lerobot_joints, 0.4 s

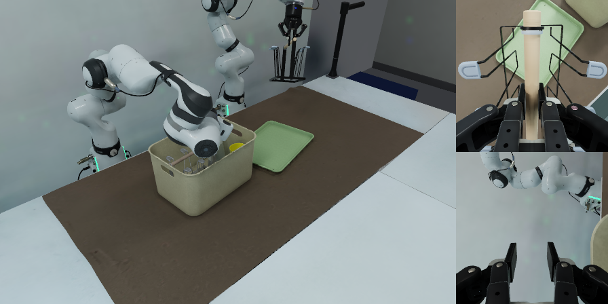R joints 0 30 1 -81 64 47 -50, 461 -160 344, -76 65 -3, 22 21 -95, 37. L joints -4 -39 7 -123 -19 100 48, 403 383 434, 30 -35 -89, -67 -74 7, 16. Camera 1403 -896 935, -61 55 -57, 67 75 0
{"right_j1.pos": -0.2, "right_j2.pos": 29.6, "right_j3.pos": 1.1, "right_j4.pos": -81.2, "right_j5.pos": 64.3, "right_j6.pos": 47.3, "right_j7.pos": -50.4, "right_grip.pos": 42, "left_j1.pos": -3.6, "left_j2.pos": -39.4, "left_j3.pos": 6.8, "left_j4.pos": -122.9, "left_j5.pos": -18.6, "left_j6.pos": 99.7, "left_j7.pos": 47.8, "left_grip.pos": 18}

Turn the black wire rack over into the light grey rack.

{"right_j1.pos": -1.7, "right_j2.pos": 18.1, "right_j3.pos": 6.5, "right_j4.pos": -117.6, "right_j5.pos": 95.0, "right_j6.pos": 49.8, "right_j7.pos": -38.1, "right_grip.pos": 42, "left_j1.pos": -8.9, "left_j2.pos": -41.9, "left_j3.pos": -0.6, "left_j4.pos": -119.2, "left_j5.pos": -27.5, "left_j6.pos": 103.4, "left_j7.pos": 40.2, "left_grip.pos": 0}
